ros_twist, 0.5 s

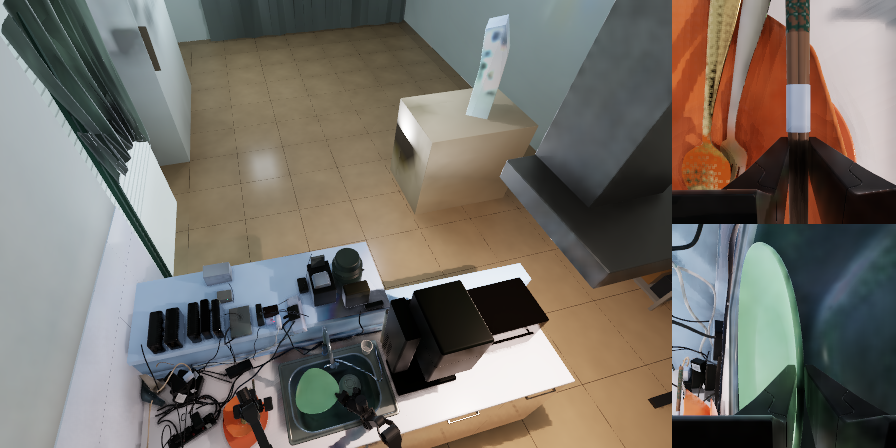R 490 -22 -5, 72 63 -30, -12 -32 -94, 3. L 513 398 101, 35 0 -93, -1 -100 -1, 8. Camera -65 126 2064, 64 -16 -75, -25 -97 0

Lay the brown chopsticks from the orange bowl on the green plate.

right_twist: {linear: {x: 0.000, y: 0.000, z: 0.000}, angular: {x: 0.00, y: 0.00, z: 0.00}}
right_gripper: {position: 0.000}
left_twist: {linear: {x: -0.016, y: -0.155, z: 0.067}, angular: {x: -0.07, y: -0.13, z: 0.33}}
left_gripper: {position: 0.000}
